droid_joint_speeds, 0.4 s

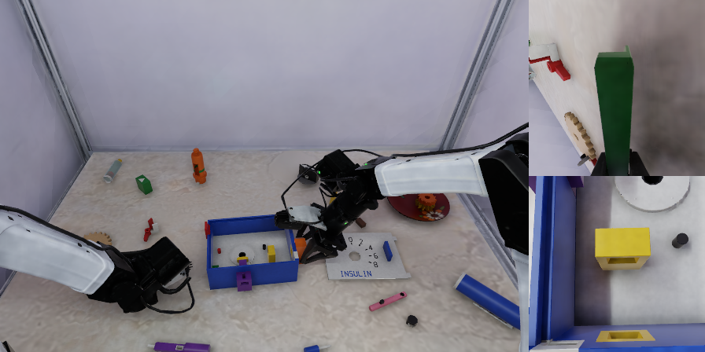R joints 35 116 80 -35 -29 -55, 306 -73 60, -7 56 -83, 99 10 -1, 54. L joints -48 94 33 -12 -47 29, 268 288 26, 66 34 -67, -64 -21 -74, 13. Camera -169 10 665, 77 0 -64, 0 -100 0

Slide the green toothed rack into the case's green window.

[0.00, 0.00, 0.00, 0.00, 0.00, 0.00, 0.47, 0.00, 0.04, -0.02, 0.05, 0.00, 0.00, 0.93]
